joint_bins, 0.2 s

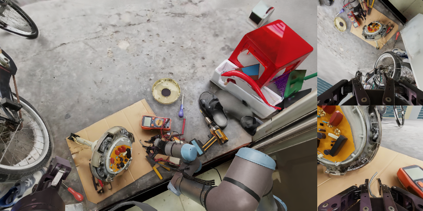R joints -51 -127 -121 30 103 170, 565 56 56, 45 65 -61, 83 -56 1, 26. L joints -82 -72 -61 -96 100 -35, 393 270 719, 62 26 -74, -64 72 -27, 57. Camera 302 50 1138, 41 -11 -91, -26 -97 0

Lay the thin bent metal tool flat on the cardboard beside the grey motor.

128 127 129 129 128 128 1 128 128 128 128 128 128 166
